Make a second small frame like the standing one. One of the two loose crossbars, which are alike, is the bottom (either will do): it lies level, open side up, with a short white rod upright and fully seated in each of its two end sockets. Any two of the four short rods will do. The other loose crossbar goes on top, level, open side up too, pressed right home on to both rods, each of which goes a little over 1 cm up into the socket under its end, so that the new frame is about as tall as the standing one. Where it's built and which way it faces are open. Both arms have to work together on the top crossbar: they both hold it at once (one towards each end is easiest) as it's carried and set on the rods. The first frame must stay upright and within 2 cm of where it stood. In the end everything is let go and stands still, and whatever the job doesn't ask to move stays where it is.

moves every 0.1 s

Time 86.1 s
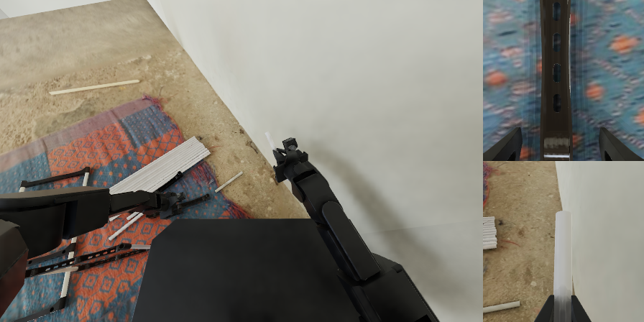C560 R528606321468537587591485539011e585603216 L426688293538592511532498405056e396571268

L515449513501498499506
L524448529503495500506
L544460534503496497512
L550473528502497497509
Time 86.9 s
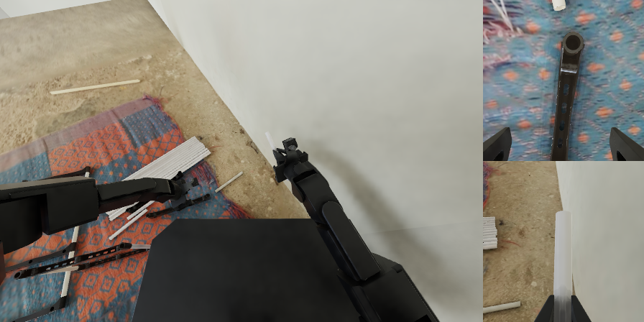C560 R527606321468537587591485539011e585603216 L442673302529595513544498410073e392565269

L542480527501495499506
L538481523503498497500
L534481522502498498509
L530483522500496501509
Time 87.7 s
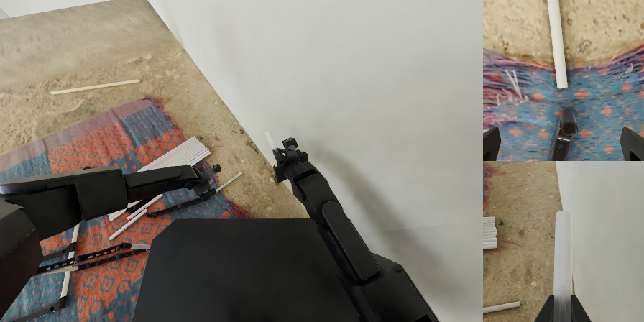C560 R527606321468537587591485539011e585603216 L463667312523596514554499416089e402569276

L536480525501496500506
L536480523502498497500
L527483520501498498509
L518486517501497500509
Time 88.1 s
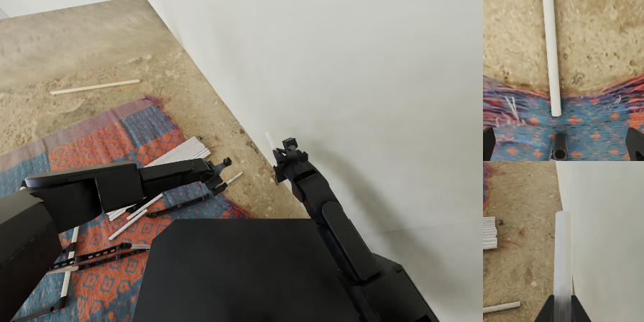C560 R527606321468537587591485539011e585603216 L474664317521597513558499418097e408571280

L518486519502497500506
L519486517
L514488516501498499500
L508489515501497500500
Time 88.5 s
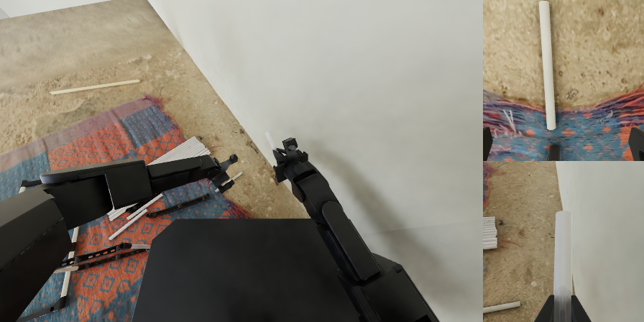C560 R527606321468537587591485539011e585603216 L480662319521597513559498419099e412572282

L506490515502497500500
L507490515e506494510
L508490514501498500500e506494510
L507490515
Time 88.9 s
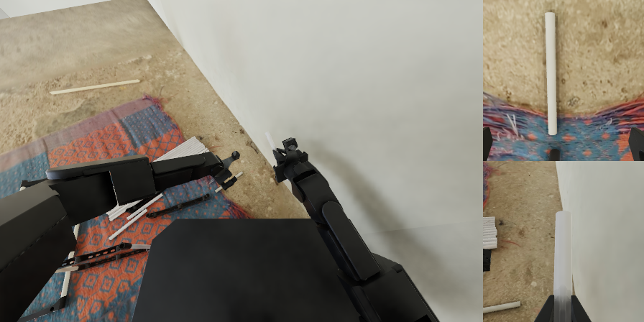C560 R527606321468537587591485539011e585603216 L482660322520597514561499421099e414572284

L506493511
L502494509
L499494509
L498494509
L498494509
L498494509
L498494509
L498494509
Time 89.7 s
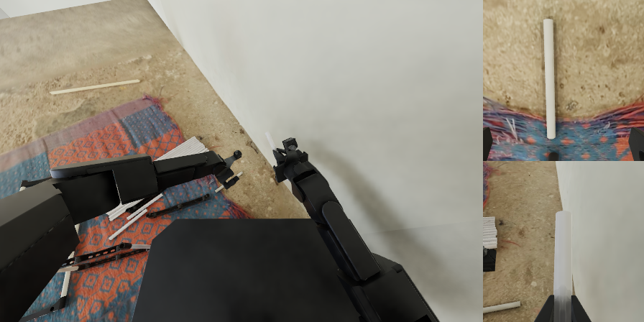C560 R527606321468537587591485539011e585603216 L483659323520597514561499421099e415572285

L498495508
L498498504
L498500501
hold
hold
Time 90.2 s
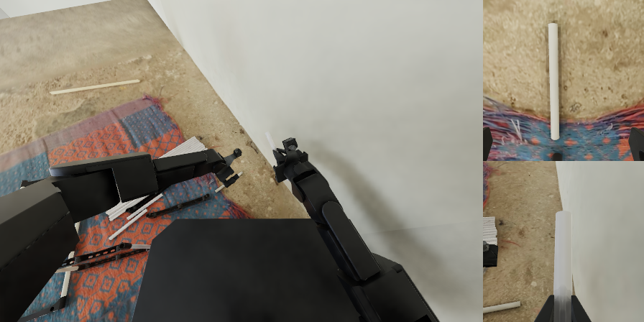C560 R527606321468537587591485539011e585603216 L483658324520597515561499421099e415572285

L502514504505500493482
L504527508510499487482
L498540506510497488471
L500548497508498488483
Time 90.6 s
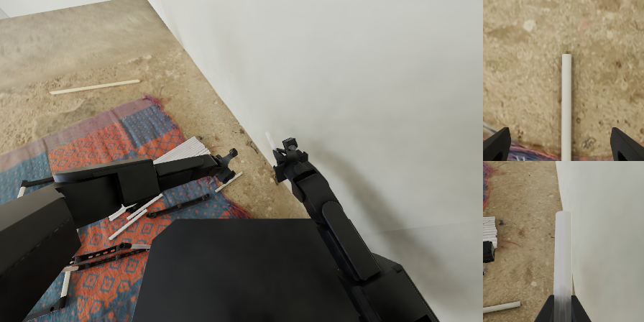C560 R527606321468537587591485539011e585603216 L485666330537588530562500422066e416575283

L504547497508499488474
L502542500507499490485
L497534500504498494492
L495530497501498498500
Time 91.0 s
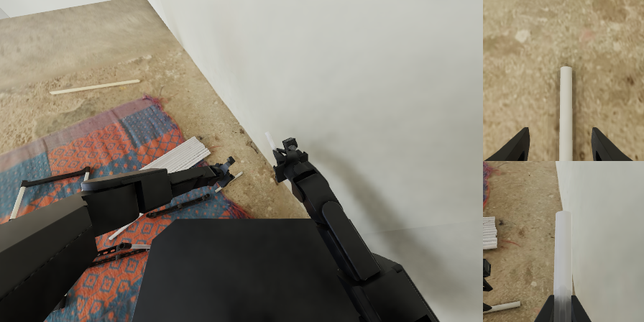C560 R527606321468537587591485539011e585603216 L486677332549578539563500422045e424581281

L498527495501499499500
L501525493
L502521489
L501518490
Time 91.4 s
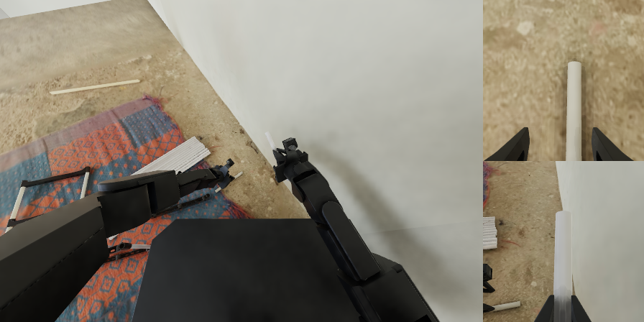C560 R527606321468537587591485539011e585603216 L486683333550576542564500423045e430584281

L501516490
L502517489
L504516488
L504516488
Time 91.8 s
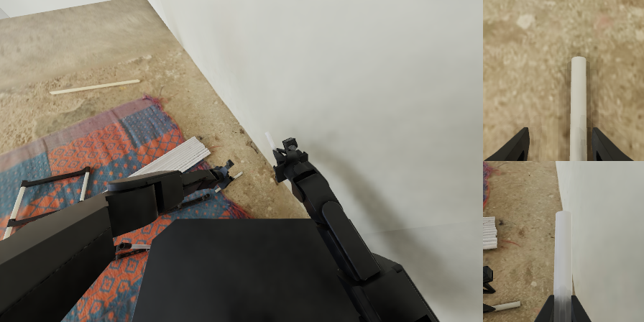C560 R527606321468537587591485539011e585603216 L486686334549576542564500423045e434585281

L503516488
L502514488
L502511488
L503509488
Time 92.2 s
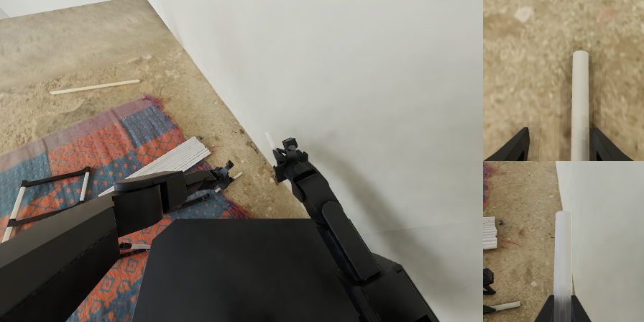C560 R527606321468537587591485539011e585603216 L485688334549576542565501424045e437585282

L504508488
L504508488
L505507488
L506507488
L506507488
L506507488
L506507488
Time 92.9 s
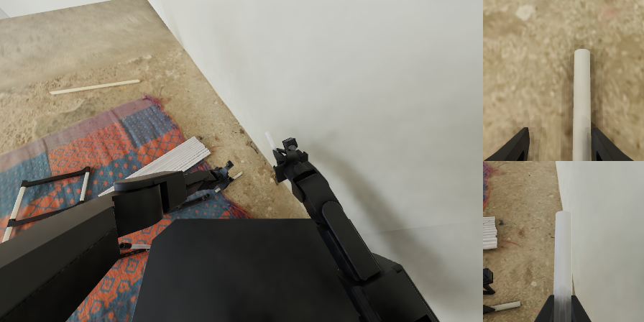C560 R527606321468537587591485539011e585603216 L485688333549577542565501424045e437585281

L506507488
L505506490
L502503495
hold
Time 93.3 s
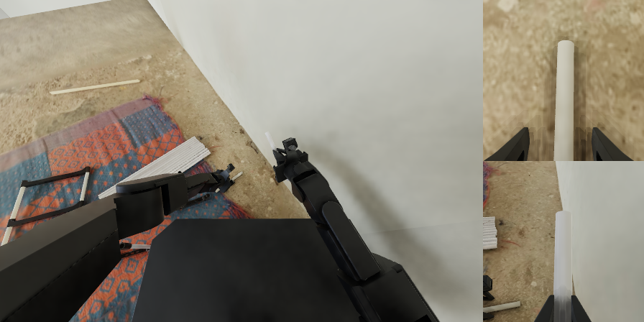C560 R527606321468537587591485539011e585603216 L486690331549577540564500423045e437586281

hold
hold
L500500500500500500460
L500500500500500500460
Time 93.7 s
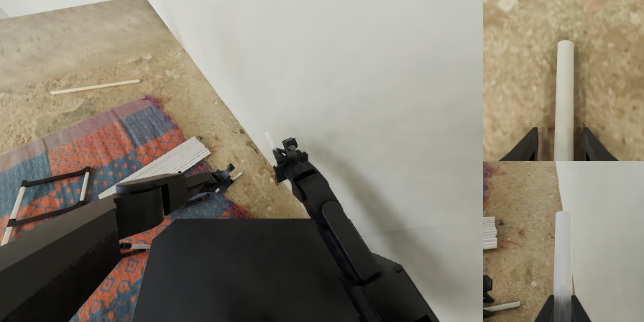C560 R527606321468537587591485539011e585603216 L486690331549577540564500423022e437586281

L500500500500500500469
L499500500500500500489
L499500500500500500490
L499500500500500500490
L499482502
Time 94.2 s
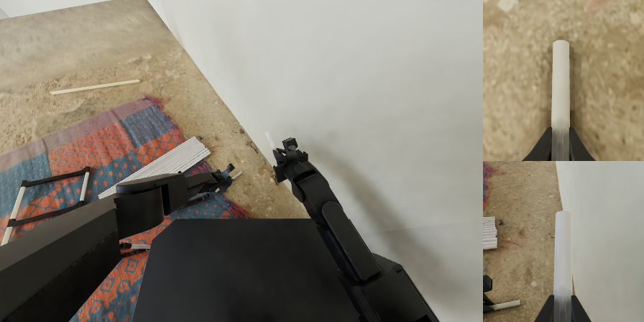C560 R528606321468537587591485539011e585603216 L487690330548578540564500423012e435586281

L499463504
L496452506500507499490
L494452510499512500490
L494458517500516502490
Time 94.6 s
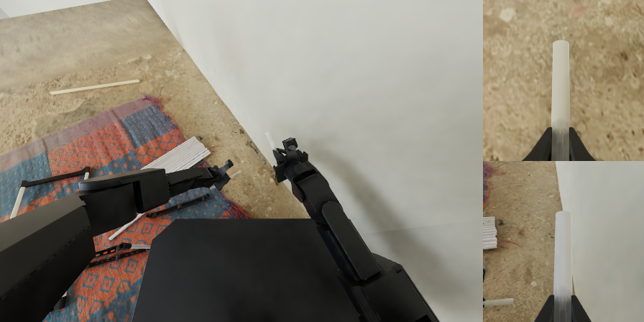C560 R527606321468537587591485539011e585603216 L484677329550581531555498416012e422580282

L493467517500518503490
L486479512499517506490
L481484510499516508490
L478485512500516508490
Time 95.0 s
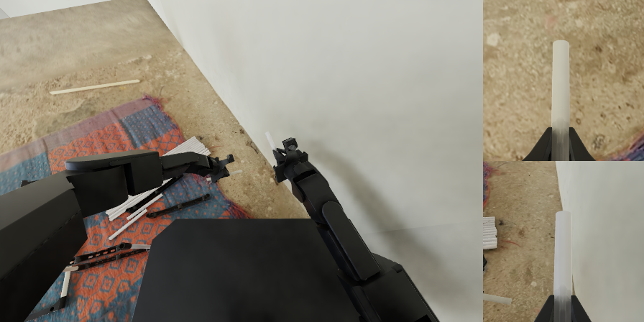C560 R527606321468537587591485539011e585603216 L483669329551585513530497405012e420570289

L476484516500515508490
L475485517501514509490
L477484516502515509490
L481484514501515508490
